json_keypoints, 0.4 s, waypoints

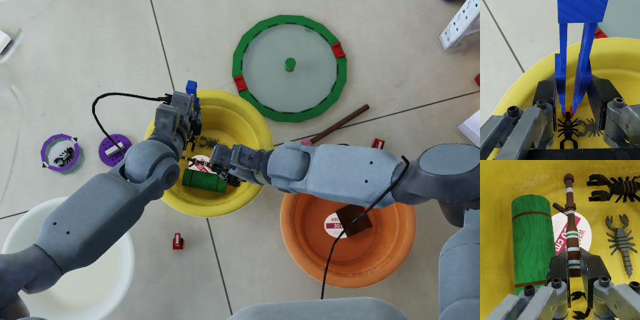R 436 98 44, 24 55 -80, 94 -33 5, 11. L 553 133 148, 64 -22 -74, -31 -95 2, 25. Camera 112 53 1433, 23 -1 -97, -6 -100 0
{"right": {"points": [407.9, 32.3, 140.1, 421.6, 103.4, 43.2, 450.7, 93.0, 44.7]}, "left": {"points": [476.9, 160.1, 236.7, 546.4, 112.0, 148.7, 560.1, 154.4, 147.7]}}

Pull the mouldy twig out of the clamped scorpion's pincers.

{"right": {"points": [412.1, 31.3, 138.3, 429.6, 99.7, 40.8, 448.5, 93.2, 41.7]}, "left": {"points": [476.9, 158.6, 235.9, 548.1, 116.2, 147.6, 558.0, 146.7, 146.7]}}
